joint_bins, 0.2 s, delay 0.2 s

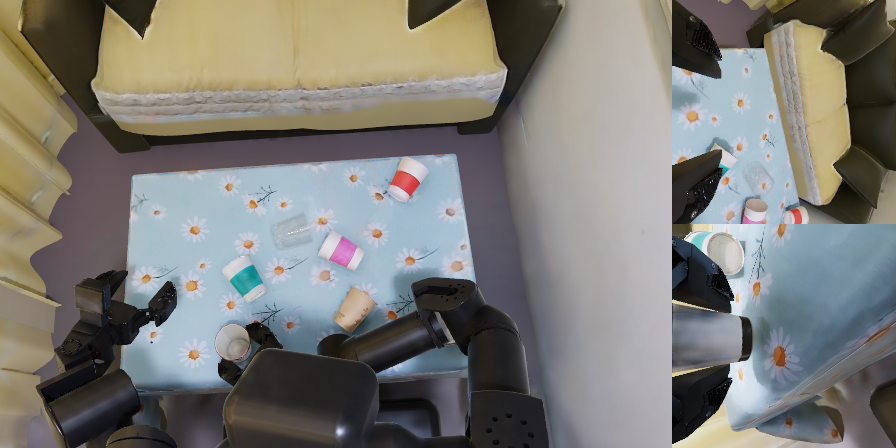R joints -55 -14 115 -104 104 -5 51, 251 194 39, 43 61 -67, -78 62 6, 63. L joints 19 11 27 -153 -12 72 -56, 373 321 234, 77 -25 -59, -31 -95 1, 82. Camera 73 -36 1298, 33 -1 -94, -7 -100 -1

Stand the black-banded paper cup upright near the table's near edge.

127 129 131 132 133 128 122 177 128 128 128 128 128 128 128 255
